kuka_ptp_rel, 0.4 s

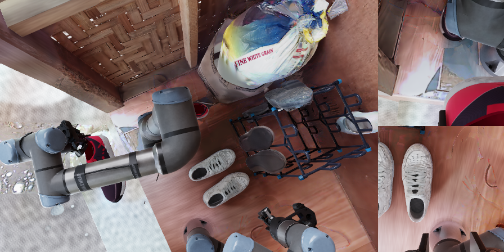R joints -54 -66 -94 -118 95 27, 272 -150 414, -16 -2 -99, 14 -99 0, 44. L joints 79 -73 -104 -118 86 161, -206 405 313, 43 -3 -90, 12 -99 9, 12. Camera 143 207 1368, 3 7 -100, 90 -43 0

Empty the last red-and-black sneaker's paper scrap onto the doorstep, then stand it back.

R: GRIP(44.6)
L: PTP_REL {A1 3.91, A2 -18.97, A3 0.05, A4 4.75, A5 2.03, A6 -21.79}
L: GRIP(0.4)
